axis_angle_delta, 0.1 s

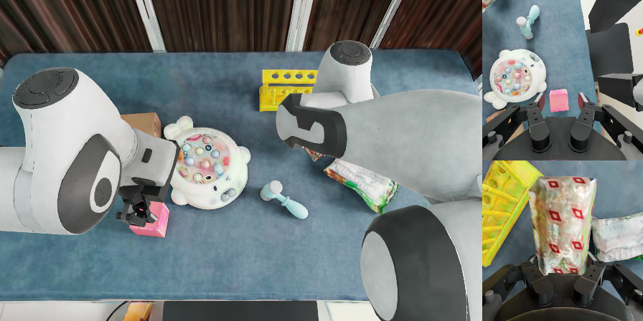R 611 -212 54, 0 0 -100, -80 -60 0, 76. L 393 135 232, -7 -14 -99, -98 19 4, 59. Camera 193 -28 862, 41 1 -91, 1 -100 -1

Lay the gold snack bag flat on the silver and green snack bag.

right position: -0.3 -0.2 2.4; rotation: 0.01 0.03 -1.00 1.8; gripper: 3.5
left position: 0.9 -1.5 -1.0; rotation: -0.68 0.24 -0.70 2.1; gripper: 5.9
